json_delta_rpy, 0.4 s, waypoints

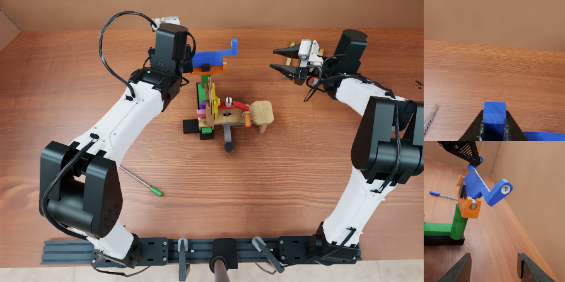R 501 -151 171, 29 95 -8, 92 -25 31, 38. L 517 130 193, 81 6 -58, 8 -100 0, 14. Camera 62 30 787, 31 0 -95, -1 -100 0

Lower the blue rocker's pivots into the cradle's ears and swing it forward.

{"right": {"position": {"x": 0.0, "y": 0.0, "z": 0.1}, "grip": 0.41}, "left": {"position": {"x": 0.1, "y": 0.7, "z": -5.4}, "rotation": {"roll": 0.0, "pitch": 0.0, "yaw": -0.1}, "grip": 0.00}}
